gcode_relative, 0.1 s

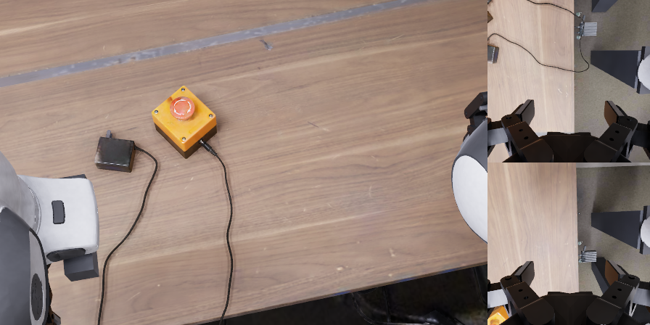R 328 -259 301, -2 0 -100, -100 4 2, 85. L 321 239 304, -3 0 -100, -100 4 3, 85. Camera 114 67 1046, 37 -8 -93, -21 -98 0

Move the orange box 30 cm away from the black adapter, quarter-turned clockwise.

T1 G91 G1 X2.1 Y0.8 Z0.1 A0.0 B0.0 C0.5 S84.9
